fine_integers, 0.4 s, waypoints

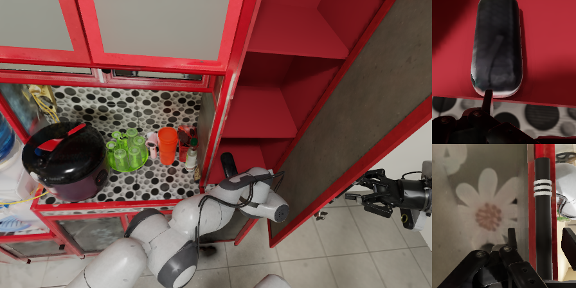R 263 -518 542, 36 83 -42, -92 39 0, 46. L 556 -402 80, 76 7 -64, 9 -100 0, 88. Camera -2 -12 1095, 59 -21 -78, -13 -98 17
26266,-51843,54192,-11478,17408,7325,4585,55628,-40206,7989,-28109,-1255,-13100,8760

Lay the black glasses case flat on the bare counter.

26267,-51843,54192,-11480,17407,7325,4583,57691,-35731,6514,-28024,-1495,-13070,8760
